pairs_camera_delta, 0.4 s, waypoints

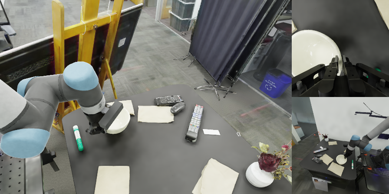R -157 118 679, 3 61 79, -47 71 -53, 7. Camera 613, 8 -75 -66

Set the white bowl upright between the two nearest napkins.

position x=-4 y=+4 z=+4 rotation rx=-0.1 ry=-0.4 rz=+0.3 grip=-7
